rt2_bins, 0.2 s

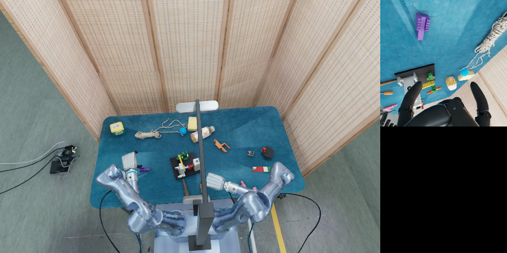R 240 -83 104, -4 31 -95, 24 93 29, 32, tips -32 98 113, -52 122 134, -52 87 95, -55 85 65, -70 83 53. L 390 333 170, 43 -51 -74, 90 28 33, 75, tips 27 87 131, 44 146 141, 38 76 82, 48 74 63, 62 70 51. Camera -181 36 1406, 54 -2 -84, -6 -100 -1

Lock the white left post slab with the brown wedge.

0 124 144 123 118 124 142 151 128 128 128 128 128 128 128 128 128 128 128 128 128 128 128 117 143 136 135 116 120 43 128 128 128 128 128 128 128 128 128 128 128 128 128 128 128
